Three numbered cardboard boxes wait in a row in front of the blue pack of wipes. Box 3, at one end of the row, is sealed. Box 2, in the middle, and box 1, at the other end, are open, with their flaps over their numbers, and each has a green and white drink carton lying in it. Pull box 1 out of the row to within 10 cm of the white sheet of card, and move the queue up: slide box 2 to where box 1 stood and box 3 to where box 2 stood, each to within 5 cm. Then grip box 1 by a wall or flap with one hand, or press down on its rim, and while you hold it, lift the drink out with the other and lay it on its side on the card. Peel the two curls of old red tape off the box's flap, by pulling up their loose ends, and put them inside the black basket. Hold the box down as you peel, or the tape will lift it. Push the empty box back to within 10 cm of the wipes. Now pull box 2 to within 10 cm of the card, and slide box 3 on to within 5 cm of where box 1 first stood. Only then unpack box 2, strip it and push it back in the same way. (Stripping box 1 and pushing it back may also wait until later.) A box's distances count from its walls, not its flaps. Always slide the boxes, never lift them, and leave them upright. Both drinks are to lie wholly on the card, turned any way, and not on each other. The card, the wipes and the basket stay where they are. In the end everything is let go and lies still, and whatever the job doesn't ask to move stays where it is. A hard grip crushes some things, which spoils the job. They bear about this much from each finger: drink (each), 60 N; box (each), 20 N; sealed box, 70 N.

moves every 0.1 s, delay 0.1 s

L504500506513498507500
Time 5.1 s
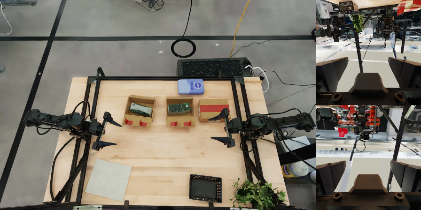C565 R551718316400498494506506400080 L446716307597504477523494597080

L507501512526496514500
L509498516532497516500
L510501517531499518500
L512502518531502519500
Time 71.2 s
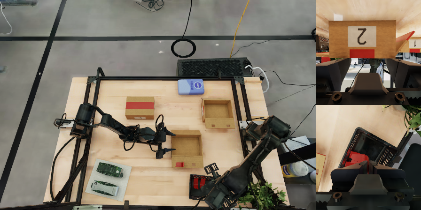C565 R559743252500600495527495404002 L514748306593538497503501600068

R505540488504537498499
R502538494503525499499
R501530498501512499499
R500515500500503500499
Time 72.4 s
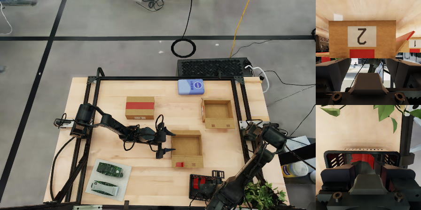C565 R561759249500600500491500400023 L514748306593538497503501600068

hold
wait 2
R501483501500493501500
R501466501500485501500
R494457505499475502500
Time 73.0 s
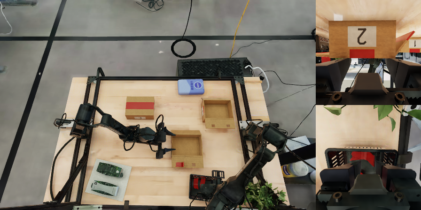C565 R560755248500600499496499400023 L514748306593538497503501600068

R488457510498469503500 L499502500
R477470519497464503500
R471483526498460503500
R465493531498459504500
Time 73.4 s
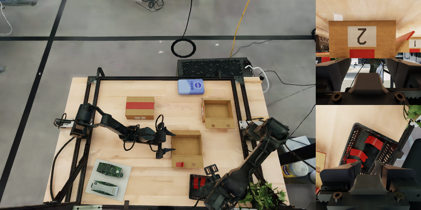C565 R552740256498600495546497411023 L514748306593538497503501600068

R463494531498458504500
R463495532498458504500
R462495532498458504500
R462496532498458503500
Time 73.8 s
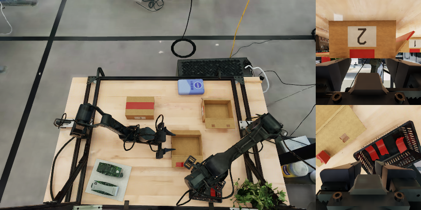C565 R536738268498599490587497451023 L514748306593538497503501600068

R462496531497458503500
R468501528498467503500
R474504524498477503500
R486504513500490501500
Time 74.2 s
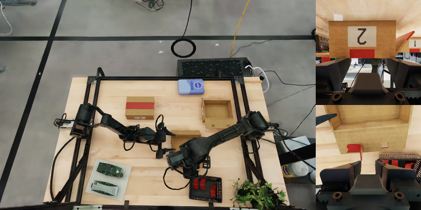C565 R522738279501599485600499495023 L514748306593538497503501600068

R495501504500496500500
hold
hold
hold
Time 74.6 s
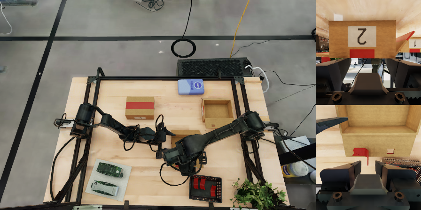C565 R521739280501599485600498498023 L514748306593538497503501600068

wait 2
R501510498500499500500
R501518497500498500500
R501522498
R500521499
R500513500500500500477
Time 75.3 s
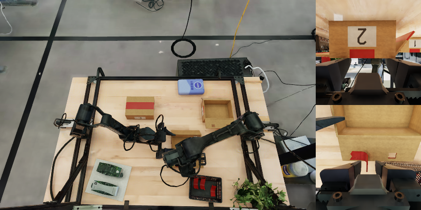C565 R521746280502599485600498500023 L514748306593538497503501600068

R500505500500500500477
R500500500500500500488
hold
hold
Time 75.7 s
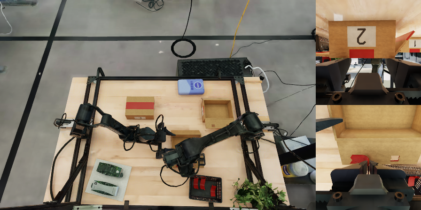C565 R521748280502599485600498500002 L514748306593537497503501600068

hold
R500498500500500496499
R499496500499500492499
R498494499499500490499
R499493500500499489499
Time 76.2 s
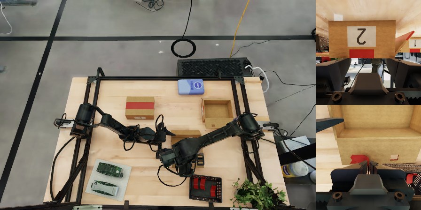C565 R520746280510598485599490500002 L514748306593537496504501600068

R499490501500500494499
R500487500
R499482500500500505499
R499477500500500508499
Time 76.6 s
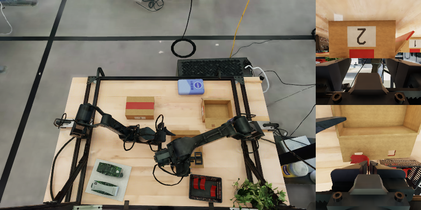C565 R520741280514598484599486500002 L514748306593537496504501600068

R501485500500500506499
R500495500
hold
hold
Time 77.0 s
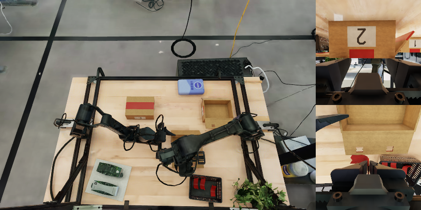C565 R520737279508598484600492501002 L514748306593537496504501600068

hold
R510502492502512499499
R520503482503525498499
R528504474503534498499
R529503473503536498499
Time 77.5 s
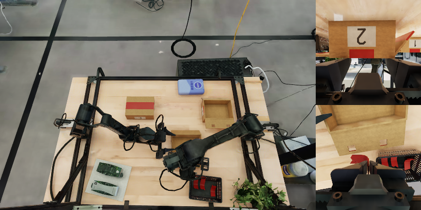C565 R527738274506599486596490473002 L514748306593537496504501600068

R530504473503537498499
R530504473503537498499
R530504474504537498499
R530503473504537498499
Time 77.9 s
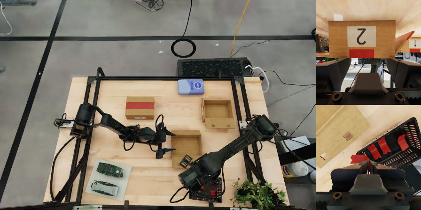C565 R540739263502600490570492429002 L514748306593537496504501600068

R529505474503538498499
R527507476503538498499
R522514480503535498499
R518519482503531498499
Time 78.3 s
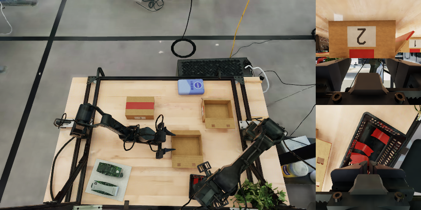C565 R552742253500600496525496403002 L514748306593537496504501600068

R511531487503527498499
R506538491502526499499
R502535496502517499499
R501527498501508500499
